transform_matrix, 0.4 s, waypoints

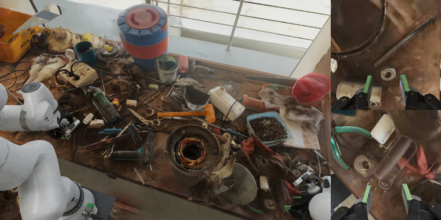R 247 -482 63, 14 29 -95, 78 -63 -8, 57. L 277 559 35, 0 -1 -100, -98 17 0, 53. Camera -84 -62 975, 55 17 -81, 29 -96 0
right matrix: 0.616 0.776 0.136 0.247 0.725 -0.626 0.287 -0.482 0.308 -0.079 -0.948 0.063; gripper: 0.057
left matrix: -0.175 -0.985 0.002 0.277 -0.985 0.175 -0.011 0.559 0.011 -0.004 -1.000 0.035; gripper: 0.053

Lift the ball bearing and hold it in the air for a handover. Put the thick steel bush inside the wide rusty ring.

right matrix: 0.612 0.785 0.098 0.242 0.747 -0.614 0.255 -0.480 0.261 -0.082 -0.962 0.017
left matrix: -0.179 -0.984 0.001 0.274 -0.984 0.179 0.003 0.558 -0.004 -0.001 -1.000 0.015; gripper: 0.052
